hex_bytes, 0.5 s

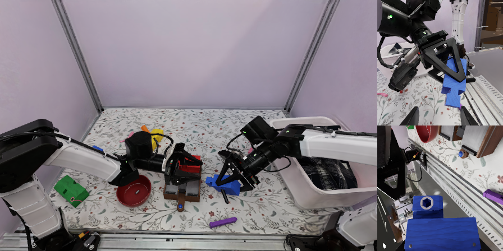R 103 476 288, -77 52 -36, 55 84 4, 60. L 23 455 330, 98 5 -19, -19 10 -98, 49. Camera 649, 0 64 77, 100 1 0

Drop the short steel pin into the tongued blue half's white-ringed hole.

8068068067FC7FC807CB36F37B56CEAA15974D6C5A
